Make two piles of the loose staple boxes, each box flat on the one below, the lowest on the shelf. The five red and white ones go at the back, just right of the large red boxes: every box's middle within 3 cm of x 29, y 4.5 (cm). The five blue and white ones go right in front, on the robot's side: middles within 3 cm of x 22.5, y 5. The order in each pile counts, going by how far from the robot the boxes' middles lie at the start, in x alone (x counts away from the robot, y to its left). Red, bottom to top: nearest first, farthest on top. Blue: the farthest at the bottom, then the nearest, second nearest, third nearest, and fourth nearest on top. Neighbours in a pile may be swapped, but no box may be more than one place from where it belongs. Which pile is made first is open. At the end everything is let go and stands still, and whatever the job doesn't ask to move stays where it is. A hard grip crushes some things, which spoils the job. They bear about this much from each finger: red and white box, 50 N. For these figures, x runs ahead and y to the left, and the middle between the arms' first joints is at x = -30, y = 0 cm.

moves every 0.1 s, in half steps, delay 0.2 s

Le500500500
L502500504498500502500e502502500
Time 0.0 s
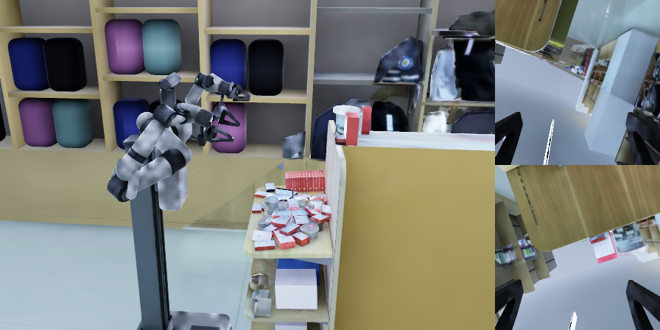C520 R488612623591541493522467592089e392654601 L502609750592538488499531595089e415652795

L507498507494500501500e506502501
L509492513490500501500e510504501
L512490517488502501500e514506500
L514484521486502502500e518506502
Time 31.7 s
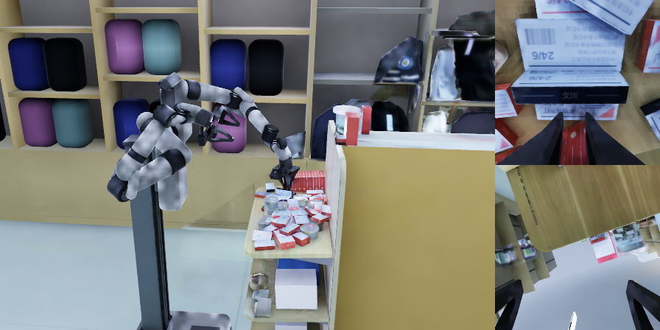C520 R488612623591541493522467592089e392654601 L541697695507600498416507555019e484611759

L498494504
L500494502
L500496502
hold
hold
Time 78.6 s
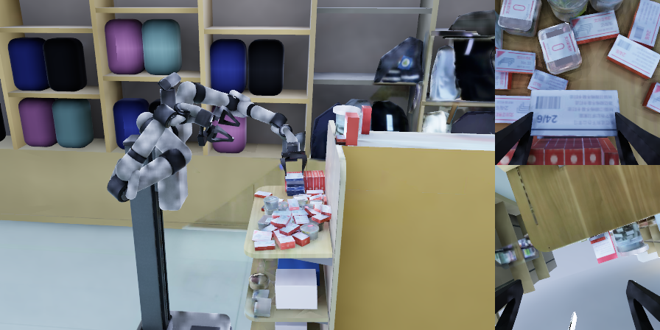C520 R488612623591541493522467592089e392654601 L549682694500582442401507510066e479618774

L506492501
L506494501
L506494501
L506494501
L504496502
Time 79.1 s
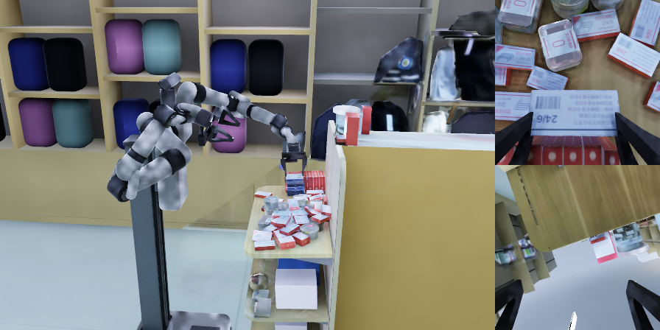C520 R488612623591541493522467592089e392654601 L549682694500581442401506509066e478619774

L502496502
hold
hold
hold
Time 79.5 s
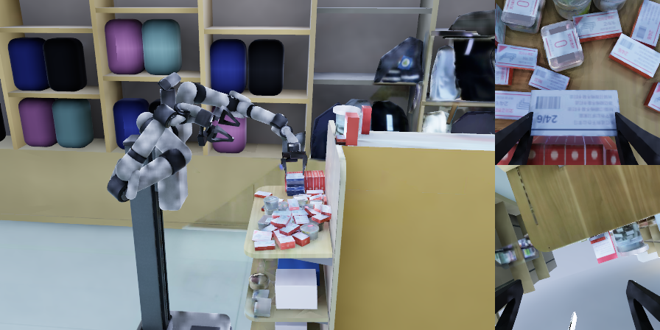C520 R488612623591541493522467592089e392654601 L549681694500581442401506508066e478619774

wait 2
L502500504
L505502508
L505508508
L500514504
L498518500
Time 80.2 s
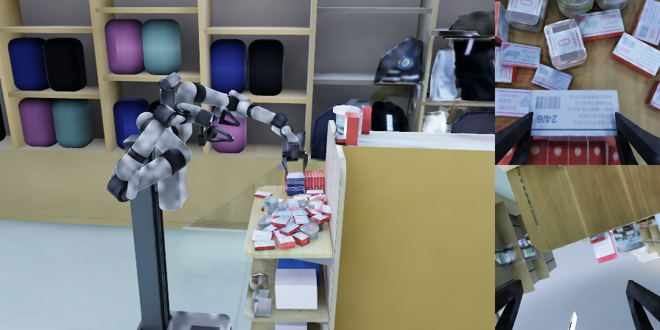C520 R488612623591541493522467592089e392654601 L550681695501581442400507507066e478619775

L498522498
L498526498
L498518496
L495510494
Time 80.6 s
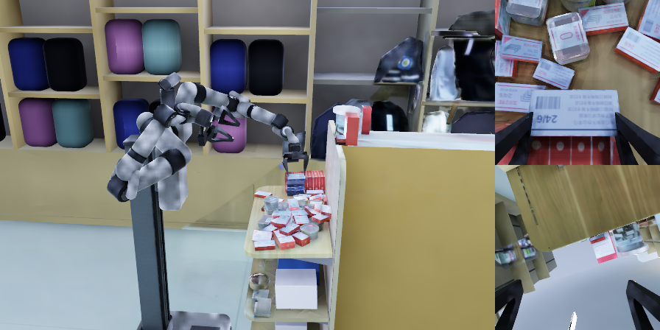C520 R488612623591541493522467592089e392654601 L551683697501581442400506506066e478619775

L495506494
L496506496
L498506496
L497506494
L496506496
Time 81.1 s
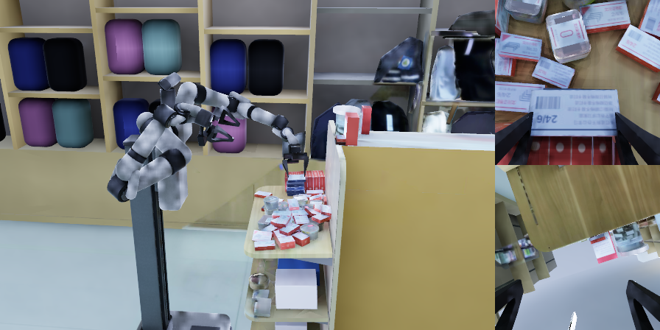C520 R488612623591541493522467592089e392654601 L551684696501581441400507507066e478620774

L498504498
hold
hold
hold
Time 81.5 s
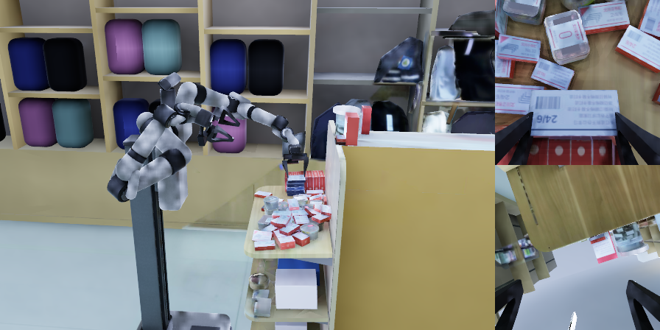C520 R488612623591541493522467592089e392654601 L551684696501581441401507507066e478620774

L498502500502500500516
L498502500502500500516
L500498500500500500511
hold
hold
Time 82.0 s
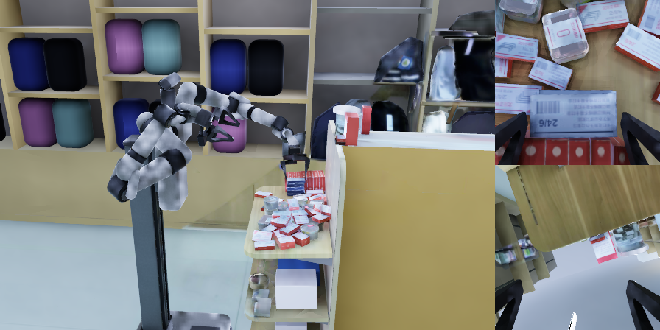C520 R488612623591541493522467592089e392654601 L550685696501581442401506508081e478620774

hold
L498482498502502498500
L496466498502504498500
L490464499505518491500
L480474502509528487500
